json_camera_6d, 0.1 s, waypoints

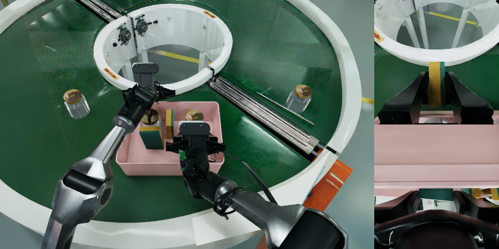R 22 27 793, -2 -42 91, -100 -1 -3, 57. L -120 -116 895, -1 -21 98, 100 1 1, 20. Camera 756, 2 -58 -81
{"right": {"position": [0.022, 0.027, 0.793], "rotation": [-0.020, 0.908, 0.419, -1.000, -0.009, -0.026], "gripper": 0.057}, "left": {"position": [-0.120, -0.116, 0.895], "rotation": [0.010, -0.977, -0.215, 1.000, 0.008, 0.014], "gripper": 0.020}}

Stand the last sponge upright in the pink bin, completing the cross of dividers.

{"right": {"position": [0.029, 0.030, 0.795], "rotation": [-0.020, 0.909, 0.417, -1.000, -0.022, 0.001], "gripper": 0.070}, "left": {"position": [-0.119, -0.130, 0.874], "rotation": [0.011, -0.977, -0.215, 1.000, 0.007, 0.020], "gripper": 0.013}}
